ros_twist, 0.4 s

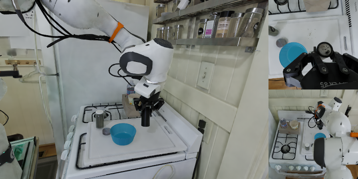R 582 -61 185, 11 35 -93, 94 -33 -1, 39. Camera 246 -548 498, 46 83 -32, 88 -46 6

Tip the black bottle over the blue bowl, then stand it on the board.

twist: {linear: {x: -0.109, y: -0.013, z: -0.004}, angular: {x: -0.84, y: 0.35, z: -0.10}}
gripper: {position: 0.000}
